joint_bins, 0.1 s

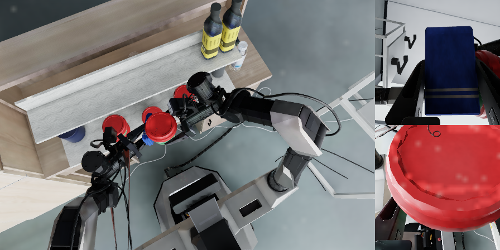R joints 33 100 -76 9 45 -22, 302 -19 408, 6 92 -38, 98 -13 -17, 75. L joints -29 106 -41 -67 -44 -98, 336 30 383, 30 -95 -2, 24 6 97, 49. Camera 99 14 1117, 25 -14 -96, -48 -88 0

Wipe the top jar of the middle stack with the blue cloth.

128 128 128 128 128 128 138 115 121 138 125 162 129 78
